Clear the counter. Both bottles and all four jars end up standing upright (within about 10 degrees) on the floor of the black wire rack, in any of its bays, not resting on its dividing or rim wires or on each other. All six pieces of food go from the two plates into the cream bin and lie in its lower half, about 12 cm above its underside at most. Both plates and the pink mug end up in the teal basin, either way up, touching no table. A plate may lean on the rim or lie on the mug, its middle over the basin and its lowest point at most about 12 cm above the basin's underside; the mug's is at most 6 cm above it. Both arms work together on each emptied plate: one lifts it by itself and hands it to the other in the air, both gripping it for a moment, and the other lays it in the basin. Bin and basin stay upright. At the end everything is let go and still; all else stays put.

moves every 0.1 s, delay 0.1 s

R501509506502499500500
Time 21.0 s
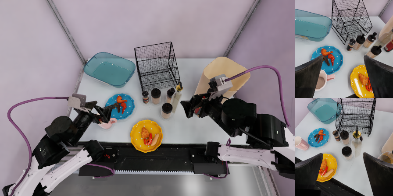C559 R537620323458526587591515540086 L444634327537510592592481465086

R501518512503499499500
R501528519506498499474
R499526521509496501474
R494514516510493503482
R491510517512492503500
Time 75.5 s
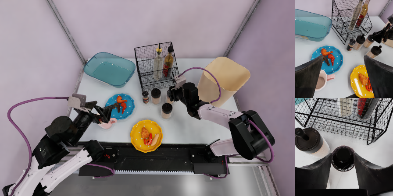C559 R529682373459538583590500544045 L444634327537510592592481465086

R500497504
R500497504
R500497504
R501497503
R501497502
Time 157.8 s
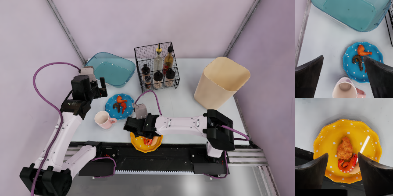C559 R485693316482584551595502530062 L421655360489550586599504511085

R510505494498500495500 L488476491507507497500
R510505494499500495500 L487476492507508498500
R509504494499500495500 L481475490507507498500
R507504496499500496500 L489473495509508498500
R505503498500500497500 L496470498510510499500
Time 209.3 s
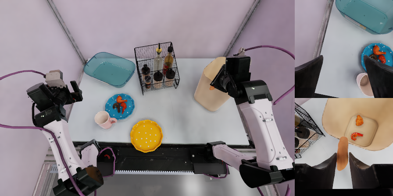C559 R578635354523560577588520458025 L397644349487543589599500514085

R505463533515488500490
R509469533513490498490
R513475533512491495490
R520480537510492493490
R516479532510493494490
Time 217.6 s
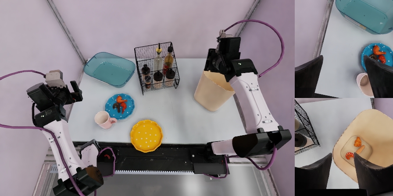C559 R576634378518558580598496481045 L397644349487543589599500514085

R464509497496500499500
R469506498
R470507500499500499506
R470509500500500500506
R463511499501499500505
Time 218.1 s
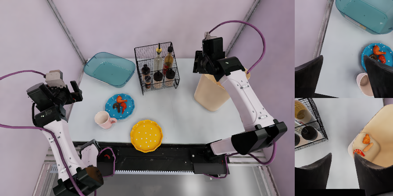C559 R562636377513561578599495487049 L397644349487543589599500514085

R469512500
R470516502501500500500
R470520503502500500500
R464524503503499501500
R469521504503499501500
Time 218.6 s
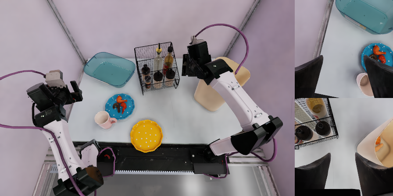C559 R547639375507561579600495495051 L397644349487543589599500514085

R468521505504499502500
R468520506505499502500
R462524505506498502500
R468521504505499502500
R468522505505499503500
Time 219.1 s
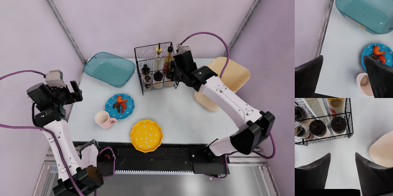C559 R533647374499559581600497504051 L397644349487543589599500514085

R468521506506499503500
R463523505506498503500
R468521504505499503500
R468522504505499503500
R468522504505499503500
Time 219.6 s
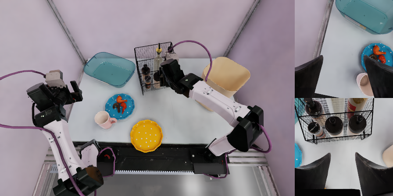C559 R519655374491556582599499512051 L397644349487543589599500514085

R463524503505498503500
R468522502504499502500
R468522502504499502500
R468522502504499502500
R463524502504499502500
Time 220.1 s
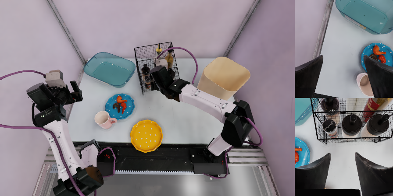C559 R507661374484554583598500519051 L397644349487543589599500514085

R470522501503499502500
R469522501502499502500
R467519502502499502500
R461519502502499502500
R465515502502499502500
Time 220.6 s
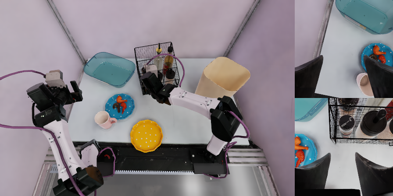C559 R494671374479554581597500525051 L397644349487543589599500514085

R464511503502499503500
R464509504502500503500
R458510505502499503500
R464510502
R466515499499499501500
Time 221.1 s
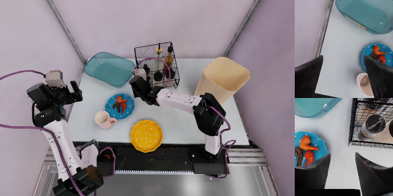C559 R480678374475556579595499531051 L397644349487543589599500514085

R465514500498499501500
R460515501497499500500
R468517498497499499500
R469523494495498497500
R469526492494498496500
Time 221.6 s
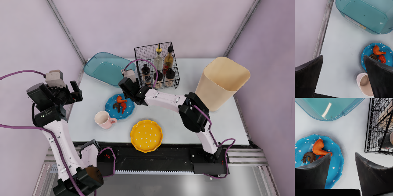C559 R465682375472557577594500534051 L397644349487543589599500514085

R464523495494498497500
R471522493494498497500
R477523490494498496500
R483520490494499496500
R483516493495499497500
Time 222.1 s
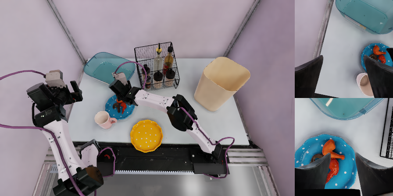C559 R454689375471561574593499538051 L397644349487543589599500514085

R485516493496499498500
R489516492496499498500
R492515492496500498500
R492512492497500498500
R491511493497500499500
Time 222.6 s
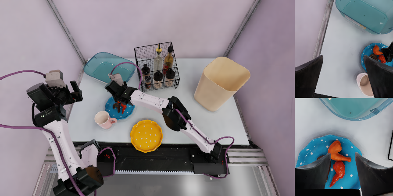C559 R449692375470563571592498539051 L397644349487543589599500514085

R491511493497500499500
R490512493497500498500
R493512493497500498500
R496512493497500498500
R500511492497500498500
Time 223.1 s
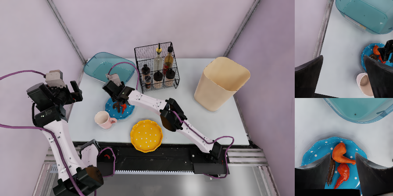C559 R445693375470564571591499540051 L397644349487543589599500514085

R500508493
R499507494
R498507495
R499507495
R499506496
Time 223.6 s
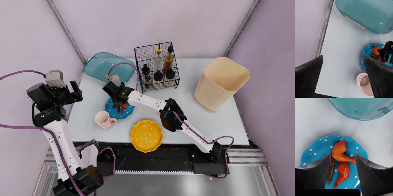C559 R445694374470566570591498540051 L397644349487543589599500514085

R499504498
R500502500
hold
hold
R500497502
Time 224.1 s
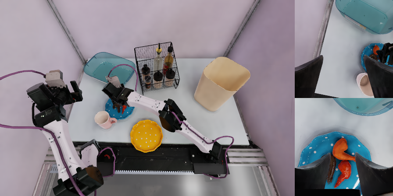C559 R445696373471567569591498540051 L397644349487543589599500514085

R500496502
R500497502
R500497501
R500497501
R500497501
R500497501
R500497501
R500497501
R500497501
R500497501
R500497501
R500498501
R500498501
R496508502501500501508
R493516503501500501508
R493519503501500500506
R495527502
R497531501
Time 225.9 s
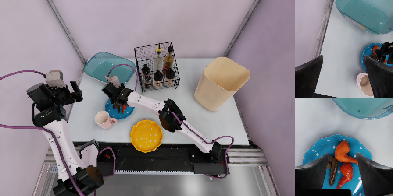C559 R444696374469565570591500540059 L397644349487543589599500514085

R497530501
R498524500
R499523500
R500524499
R502528498499500497500
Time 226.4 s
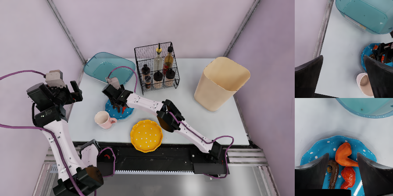C559 R442700375469564570591501540059 L397644349487543589599500514085

R503532497498500496500
R504534497498500496500
R503529497498500496500
R503526497498500496500
R503522497498500497500
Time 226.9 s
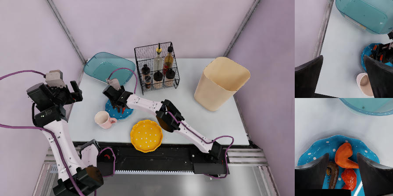C559 R442703375469564570591501540059 L397644349487543589599500514085

R503520497499500497500
R503519497499500497500
R503519497499500497500
R503516497499500497500
R502513498
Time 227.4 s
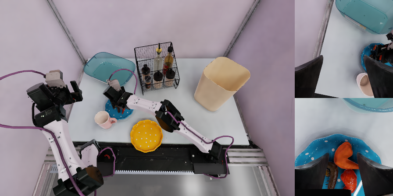C559 R442705375469565570591500540059 L397644349487543589599500514085

R502510498
R502508498
R502508498499500498460
R503508498499500498460
R502507497498500498460
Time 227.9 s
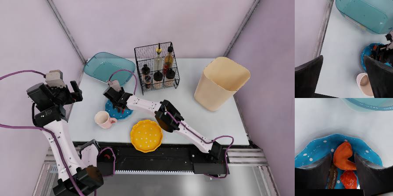C559 R442706375470564571592499540044 L397644349487543589599500514085

R502508497498500498460
R502508497498500498460
R502508497498500498460
R502507497
R502507497
R502507497
R502507497498499498490
R502507497498499498490
R502507497
R502507497
R502507497
R502494497498499498490
R502480497
R509466496498500498490
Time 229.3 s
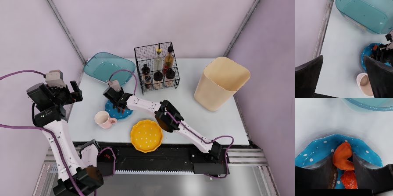C559 R442706375470564571592499540041 L397644349487543589599500514085

R516453496
R532443497501502502490
R547434497502503503490
R538434499503503505490
R528427509507503510490
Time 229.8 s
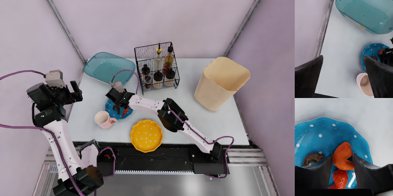C559 R453704369477571567592492540041 L397644349487543589599500514085

R525428515509504512490
R535434511508504510490
R526433511509503511490
R523426514511502513490
R524425513512502514490
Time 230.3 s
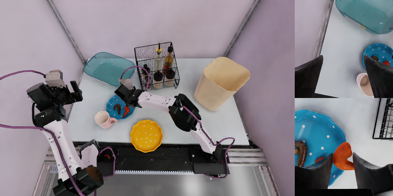C559 R467697368480571567593492536041 L397644349487543589599500514085

R531427511511502512490
R525432512510502511490
R524432513511502511490
R527434510510502511490
R535437507510503509490
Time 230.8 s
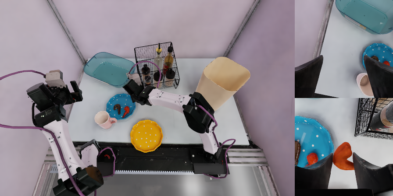C559 R478687369480568571595494532041 L397644349487543589599500514085

R528439508509502509490
R529437510510503510490
R532439508509503509490
R539442505508503507490
R532444506508502507490
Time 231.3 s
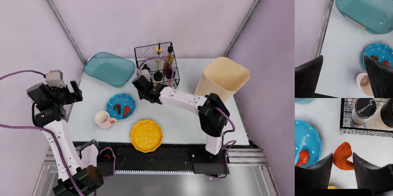C559 R490678370482566573596496528041 L397644349487543589599500514085

R541439505508503506490
R551436504507504505490
R564434503506507504490
R551442503506505504490
R551442501506505503490
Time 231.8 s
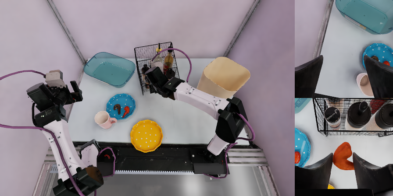C559 R507664372486563576598497520041 L397644349487543589599500514085

R553444499505505502490
R562440500504507501490
R549443501505506502490
R550433503507507503490
R551431501507506502490
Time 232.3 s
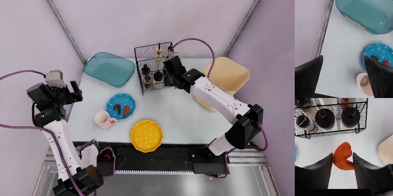C559 R527654374497565576600495509041 L397644349487543589599500514085

R540442499506504502490
R551439500506507502490
R556438498506508501490
R557439497506508501490
R558443498507508501490
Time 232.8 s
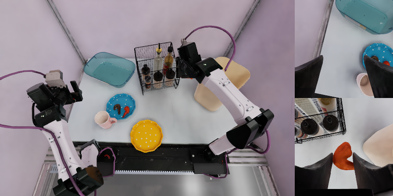C559 R543641376505565575600494498041 L397644349487543589599500514085

R552454495506506500490
R537462493505503500490
R536464494507503501490
R539464496508504501490
R546465497509505501490
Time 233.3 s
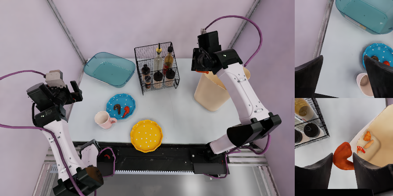C559 R561635377514566573599493487041 L397644349487543589599500514085

R540464496510504501490
R537467496512504501490
R537471495513503501490
R542475495514504501490
R536475496514504501490
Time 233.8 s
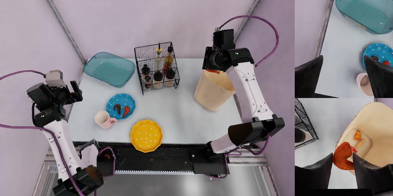C559 R576636378521568571597493478041 L397644349487543589599500514085

R534479499516503501490
R532482502517502501490
R536488501518503501490
R532480502518503500490
R527482507518502499490
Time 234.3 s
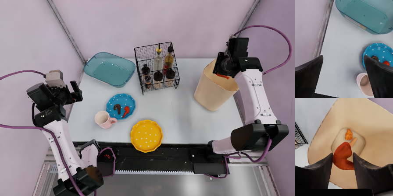C559 R591643375525568569595496468041 L397644349487543589599500514085

R524484511517500499490
R522487511515500499490
R521494514511500499490
R517498518509500499490
R510495518508498499490
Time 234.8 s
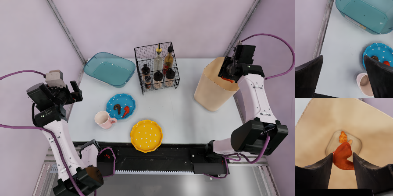C559 R600650377528566570593500464041 L397644349487543589599500514085

R508506519505498500490
R507510519503498500490
R508502517505498499490
R507506516505498499490
R507506513506498498490
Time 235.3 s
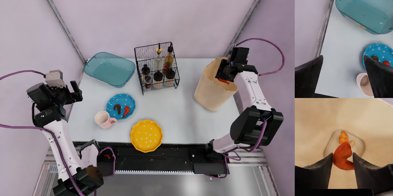C559 R601662381525572565593500464041 L397644349487543589599500514085

R507499512508498498490
R507499512508498498490
R507495512509498497490
R506494511510498497490
R506493511510498497490
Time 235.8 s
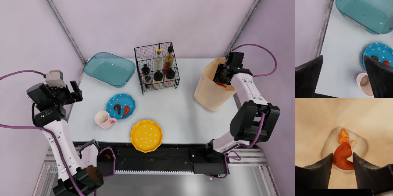C559 R602672382523574563594500465041 L397644349487543589599500514085

R506487511510498497490
R506485512510498497490
R507484511510498497490
R506486510510498497490
R506488509509498497490
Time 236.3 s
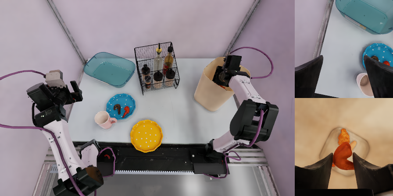C559 R601676382523574563594500466041 L397644349487543589599500514085

R506488510509498497490
R506486510509498497490
R506483510509498497490
R506480510509498497490
R506478510509498497490
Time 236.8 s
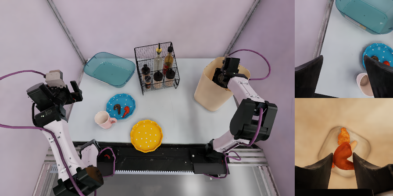C559 R601679382523574563594499467041 L397644349487543589599500514085

R506478509509499498490
R506478509509499498490
R506479508509499498490
R504481506507499498490
R502484504506499498490
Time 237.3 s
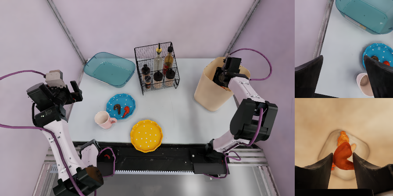C559 R603678384523572566595500467041 L397644349487543589599500514085

R500487502504500499490
R500492500
R499498499
hold
R499502499
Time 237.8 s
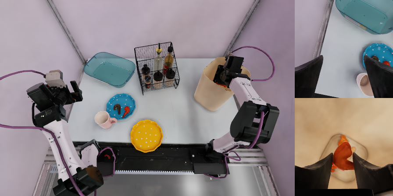C559 R603674385524568570595500468041 L397644349487543589599500514085

R500502499
R500502499
R500502499
R499502499
R500502499
R500502499
R500502499
R499502499
R499502499
R500502499
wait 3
R500501501500500500522
R500501501500500500522
R500501501500500500521
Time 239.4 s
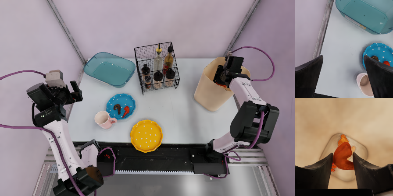C559 R603674385524568569595500468050 L397644349487543589599500514085

hold
hold
hold
hold
R500488500
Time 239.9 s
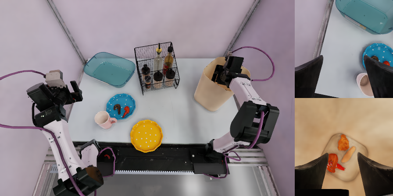C559 R603674385524568569595500468061 L397644349487543589599500514085

R500475500500501500500
R500460499501502500500
R500448499503502500500
R499444490506502499500
R497442482507502498500
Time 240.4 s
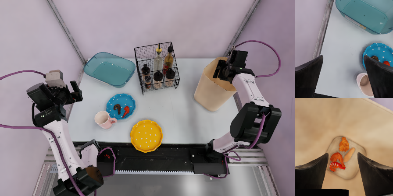C559 R603664386524567570594501467061 L397644349487543589599500514085

R493439474509501496500
R490433473511501495500
R480441475508500494500
R470454478503498494500
R467467481499498495500
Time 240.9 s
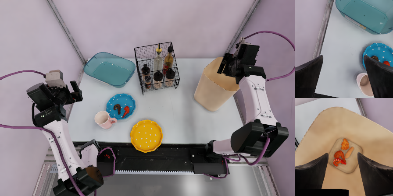C559 R599644379525558577595502468061 L397644349487543589599500514085

R464481482494498496500
R465487481492499496500
R462488482491500495500
R474492486493501496500
R475500487492501496500
